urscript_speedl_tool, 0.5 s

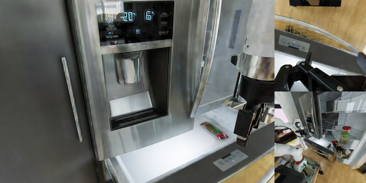R 272 304 361, 5 100 2, -71 5 -71, 88. Camera 501, -1 43 90, 100 3 0

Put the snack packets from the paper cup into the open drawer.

speedl(in_tool([-0.074, -0.270, -0.003, -0.07, -0.53, -0.05]), a=5)
rq_move(1)
